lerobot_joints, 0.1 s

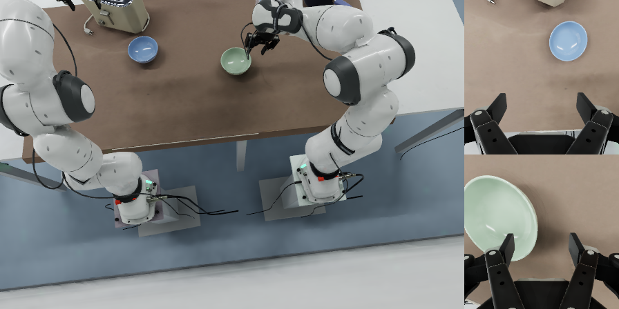R joints 5 3 11 -127 25 131 -3, 500 -183 83, -4 32 -95, 6 -95 -32, 65. L joints -1 1 -3 -87 0 86 3, 550 415 349, -3 0 -100, -5 -100 0, 88. Camera -277 -12 1137, 29 -2 -96, -11 -99 -1
{"right_j1.pos": 5.3, "right_j2.pos": 2.7, "right_j3.pos": 10.9, "right_j4.pos": -127.3, "right_j5.pos": 25.3, "right_j6.pos": 130.6, "right_j7.pos": -3.1, "right_grip.pos": 75, "left_j1.pos": -0.9, "left_j2.pos": 0.9, "left_j3.pos": -2.5, "left_j4.pos": -86.7, "left_j5.pos": -0.4, "left_j6.pos": 86.4, "left_j7.pos": 3.1, "left_grip.pos": 100}

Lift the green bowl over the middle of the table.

{"right_j1.pos": 5.4, "right_j2.pos": 2.5, "right_j3.pos": 11.1, "right_j4.pos": -127.9, "right_j5.pos": 27.1, "right_j6.pos": 131.7, "right_j7.pos": -4.7, "right_grip.pos": 75, "left_j1.pos": -0.9, "left_j2.pos": 0.9, "left_j3.pos": -2.5, "left_j4.pos": -86.7, "left_j5.pos": -0.4, "left_j6.pos": 86.4, "left_j7.pos": 3.1, "left_grip.pos": 100}
